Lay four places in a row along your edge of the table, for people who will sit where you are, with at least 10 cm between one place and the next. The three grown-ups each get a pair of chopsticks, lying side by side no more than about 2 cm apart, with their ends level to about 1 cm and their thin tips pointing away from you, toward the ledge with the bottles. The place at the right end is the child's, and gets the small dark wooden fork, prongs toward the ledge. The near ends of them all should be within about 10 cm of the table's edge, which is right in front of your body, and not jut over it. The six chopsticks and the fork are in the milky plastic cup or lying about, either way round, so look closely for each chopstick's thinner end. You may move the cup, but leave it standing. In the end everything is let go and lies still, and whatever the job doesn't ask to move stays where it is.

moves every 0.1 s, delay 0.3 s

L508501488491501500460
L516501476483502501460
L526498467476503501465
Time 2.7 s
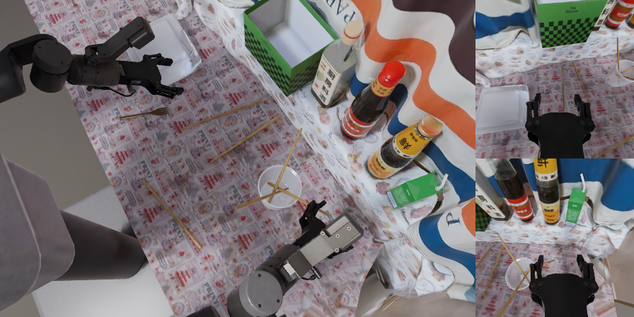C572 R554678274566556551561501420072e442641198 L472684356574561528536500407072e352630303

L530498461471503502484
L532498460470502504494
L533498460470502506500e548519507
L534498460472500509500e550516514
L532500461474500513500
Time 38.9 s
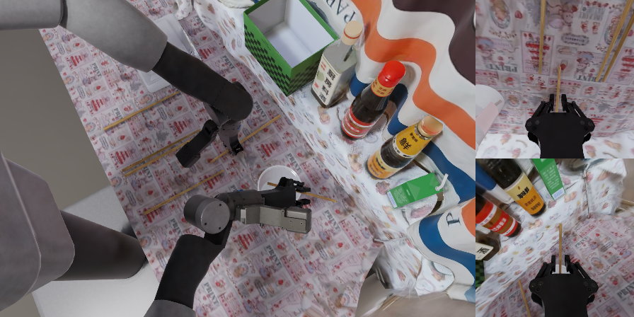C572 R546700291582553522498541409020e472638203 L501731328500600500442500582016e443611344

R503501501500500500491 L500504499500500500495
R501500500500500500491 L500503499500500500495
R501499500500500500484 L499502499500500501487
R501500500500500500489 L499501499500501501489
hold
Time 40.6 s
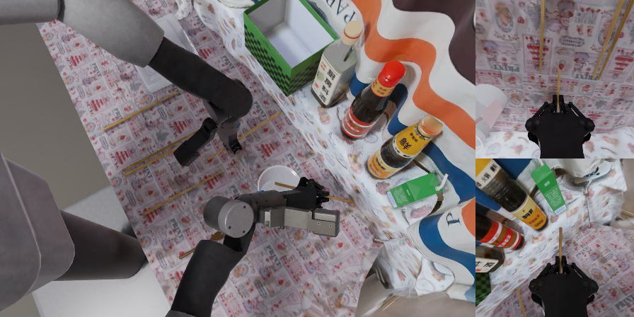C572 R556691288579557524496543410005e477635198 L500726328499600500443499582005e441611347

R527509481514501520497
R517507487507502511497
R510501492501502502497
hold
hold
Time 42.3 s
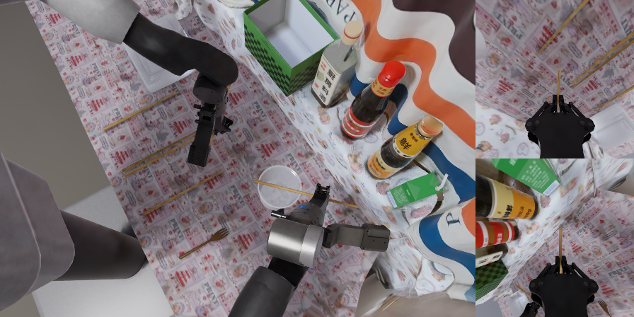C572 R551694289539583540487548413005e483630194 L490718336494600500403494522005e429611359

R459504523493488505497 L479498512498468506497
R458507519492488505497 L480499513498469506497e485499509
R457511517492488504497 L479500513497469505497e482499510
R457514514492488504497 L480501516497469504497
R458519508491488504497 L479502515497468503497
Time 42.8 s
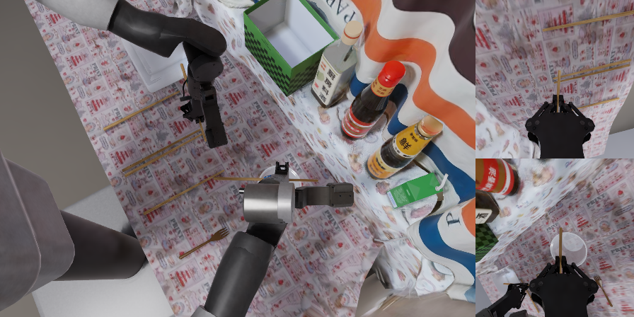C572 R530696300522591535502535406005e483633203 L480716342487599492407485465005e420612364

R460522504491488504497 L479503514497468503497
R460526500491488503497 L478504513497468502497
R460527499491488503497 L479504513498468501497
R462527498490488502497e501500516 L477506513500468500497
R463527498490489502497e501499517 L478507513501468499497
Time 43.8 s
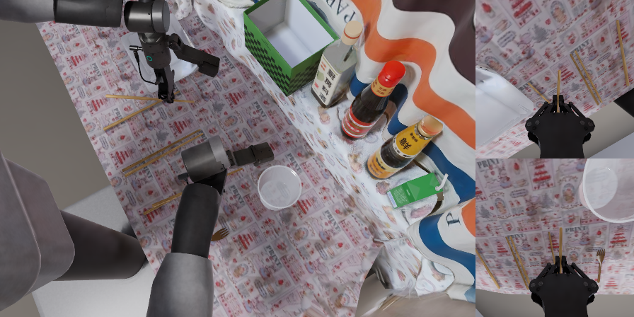C572 R491718304502600509539507408005e480635220 L462718358503598480495480402005e388622362

R493520499497497500497e504496512 L481524507514465504497e485534445
R499516498 L485527500509474503497e493523461
R498514499 L488528496503485502497e500510483
R500509500 L493520499501495501497
R500506500 L497512500
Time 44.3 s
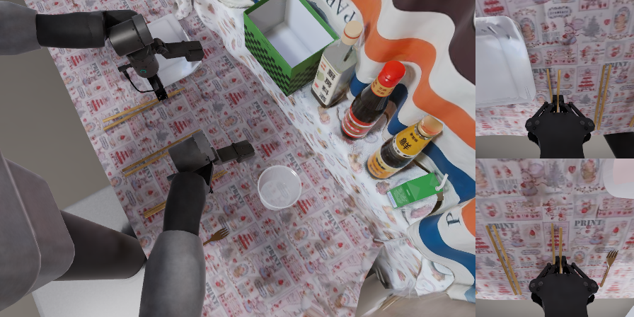C572 R483729303501600500548500412005e479634228 L456725363506600501542498409005e379631349

R501503500 L500505500
L500503500e501497506
R500500500501500500514 L500501500500500500514e501496508
R500499500501500500506 L498500502501501501506
Re507497500 L499500501
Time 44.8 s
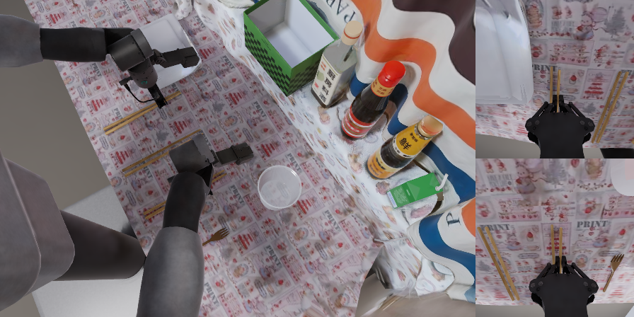C572 R483733303501600500548499412005e479634229 L454732362505600503550500414005e379633346

Re506497502
hold
hold
hold
hold
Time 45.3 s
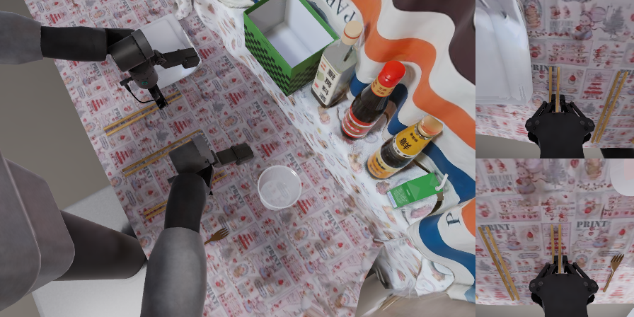C572 R483733303501600500548500412010e480634229 L454732362505600503550500413010e379632348

hold
hold
hold
R500492500 L500493501
R500484500 L500485501
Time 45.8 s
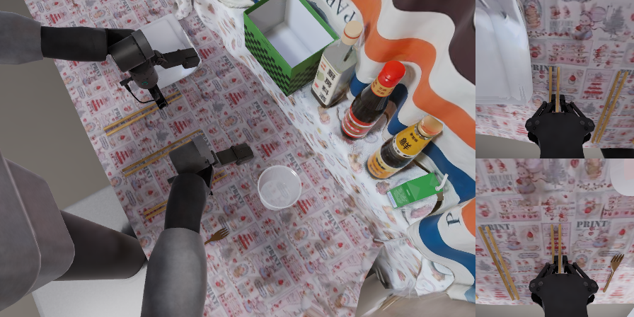C572 R483733303501600501548500412010e480633229 L454732362504600503550501413010e379632348

R501472501502500495500 L500473500502500495500
R502464502505500490500 L500465500504500491500e470484512
R498458502508499488526 L498460499506500490526e465478515
R497456501508499487526e508498478 L498458500507501489526
R497462501507499489517e524487490 L499463496505501490517
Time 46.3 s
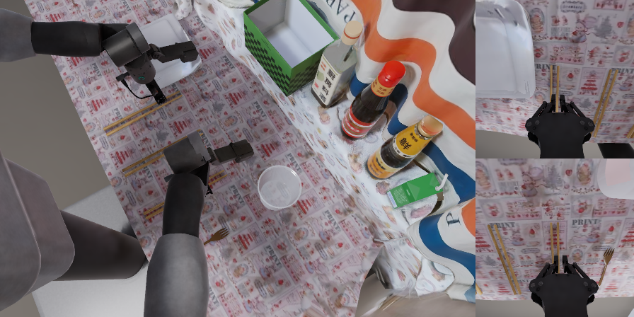C572 R484725303506600502547499412010e482633225 L454724363509599505550500414010e375630348

R498467502506498490500 L498469498504501492500
R502482500502498493500 L498483499502501496500
R502494500500498497500e515488506 L498495499
hold
hold
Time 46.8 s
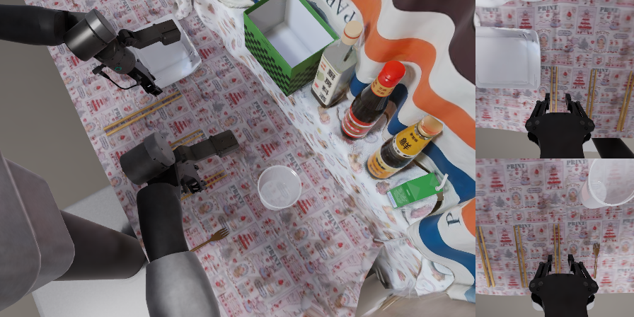C572 R483706304525596514547501412035e491628219 L454706363525596515550500413034e361622353

hold
hold
hold
hold
hold
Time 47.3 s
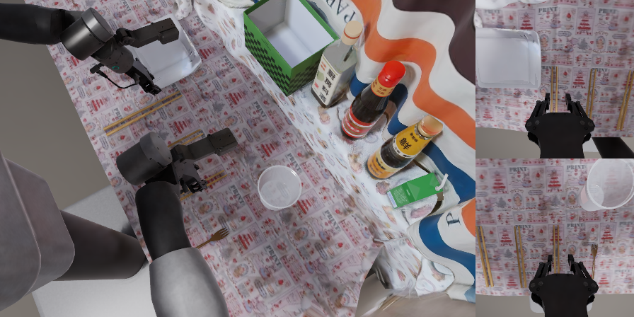C572 R484706304526596514548500412035e494626220 L454706363525596515550500413034e360621353

hold
hold
hold
hold
hold
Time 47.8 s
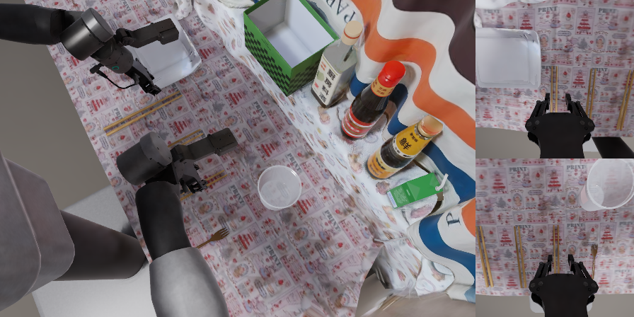C572 R484706304526596514548500412035e494626220 L454706363525596515550500413034e360621353

hold
hold
hold
hold
hold
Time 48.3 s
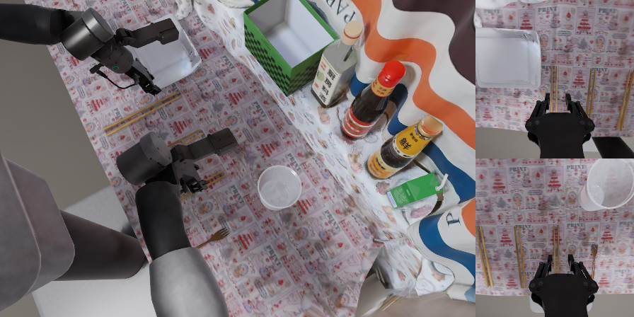C572 R484706304526596514548500412035e494626220 L454706363525596515550500413034e360621353

done
